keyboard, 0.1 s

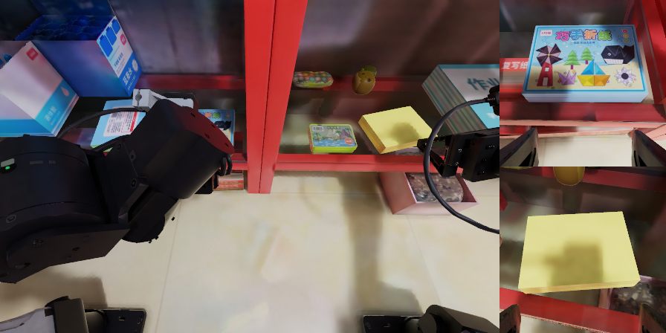R 346 297 235, -14 61 78, 98 0 18, 78. L -102 298 210, 0 62 78, 100 1 -1, 63. Camera 375, 0 85 52, 100 0 0

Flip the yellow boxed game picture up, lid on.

R> a2 r1 w10
